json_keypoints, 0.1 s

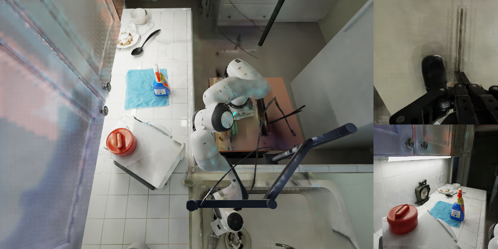R 130 698 -168, -3 10 -99, -96 28 5, 2. Camera 340 547 990, -1 -37 -93, -100 4 0
{"arm": {"points": [133.2, 686.1, -49.0, 140.9, 694.8, -169.0, 119.5, 701.0, -167.8]}}

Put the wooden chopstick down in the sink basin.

{"arm": {"points": [127.4, 692.4, -62.7, 134.7, 701.1, -182.5, 115.4, 706.3, -181.7]}}
